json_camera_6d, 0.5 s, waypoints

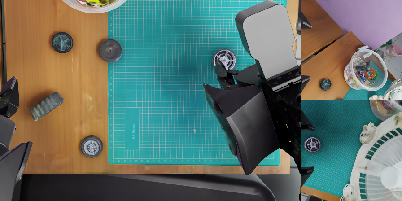R 136 -59 620, -15 -45 88, 91 -40 -5, 58. L -221 -44 548, 8 -78 62, 70 48 52, 77. Camera 712, 2 12 -99
{"right": {"position": [0.136, -0.059, 0.620], "rotation": [-0.381, -0.795, -0.472, 0.913, -0.405, -0.054], "gripper": 0.058}, "left": {"position": [-0.221, -0.044, 0.548], "rotation": [0.710, -0.389, -0.587, 0.700, 0.485, 0.524], "gripper": 0.077}}

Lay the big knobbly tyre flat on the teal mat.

{"right": {"position": [0.126, -0.066, 0.662], "rotation": [-0.484, -0.829, -0.278, 0.869, -0.492, -0.047], "gripper": 0.058}, "left": {"position": [-0.206, -0.028, 0.561], "rotation": [0.924, -0.231, -0.305, 0.381, 0.628, 0.679], "gripper": 0.076}}
